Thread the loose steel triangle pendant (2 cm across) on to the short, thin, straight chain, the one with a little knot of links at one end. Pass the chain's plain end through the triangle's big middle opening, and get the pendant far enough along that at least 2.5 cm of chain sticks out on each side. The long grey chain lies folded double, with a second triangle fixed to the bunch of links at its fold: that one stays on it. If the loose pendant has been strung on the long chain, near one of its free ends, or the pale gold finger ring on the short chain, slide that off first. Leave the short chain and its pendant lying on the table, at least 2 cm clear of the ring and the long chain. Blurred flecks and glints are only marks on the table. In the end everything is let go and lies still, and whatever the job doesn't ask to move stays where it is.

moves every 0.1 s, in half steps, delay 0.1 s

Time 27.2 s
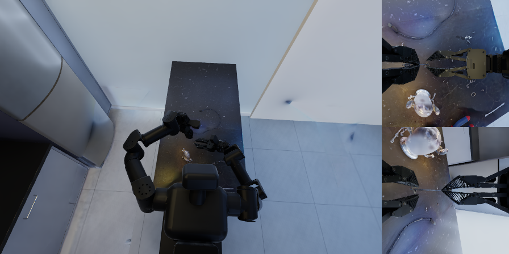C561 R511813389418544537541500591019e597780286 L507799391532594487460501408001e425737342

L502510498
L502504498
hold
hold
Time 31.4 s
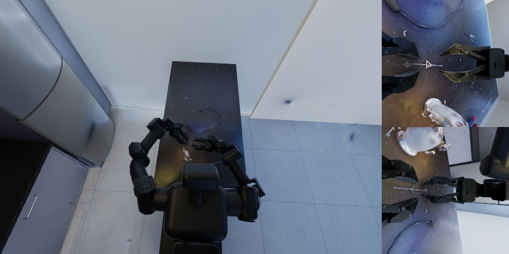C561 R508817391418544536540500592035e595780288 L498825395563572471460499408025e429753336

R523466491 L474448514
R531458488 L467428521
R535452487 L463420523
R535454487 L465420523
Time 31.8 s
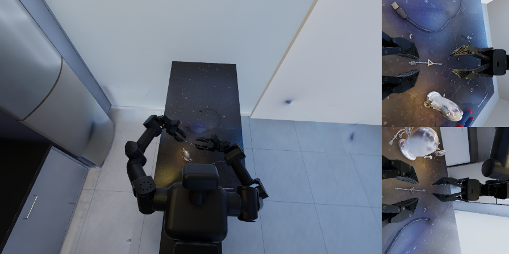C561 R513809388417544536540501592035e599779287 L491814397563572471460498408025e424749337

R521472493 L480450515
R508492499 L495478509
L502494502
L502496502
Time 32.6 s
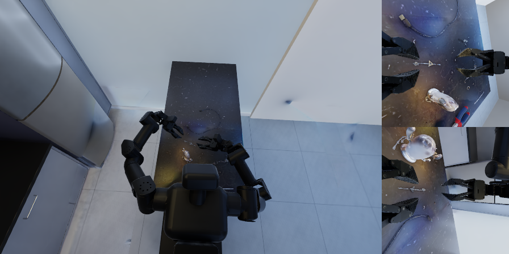C561 R516805387418544536540500592035e602778285 L489808399563572472460499408025e422746337

hold
hold
hold
hold
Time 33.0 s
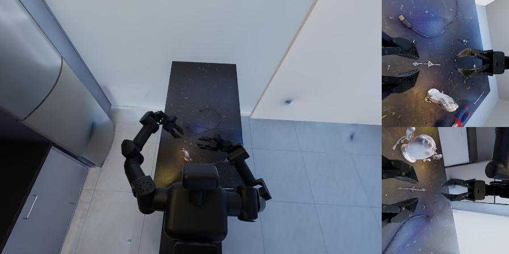C561 R516805387418544536540500592035e602778285 L489808399563572472460499408025e422746337

hold
hold
hold
hold
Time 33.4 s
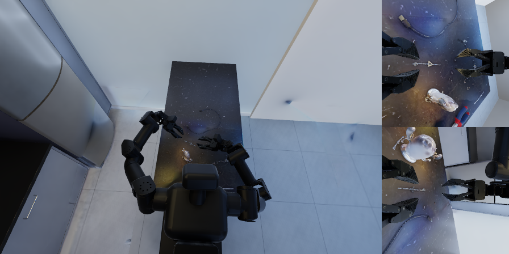C561 R516805387418544536540500592035e602778285 L489808399563572472460499408025e422746337

done
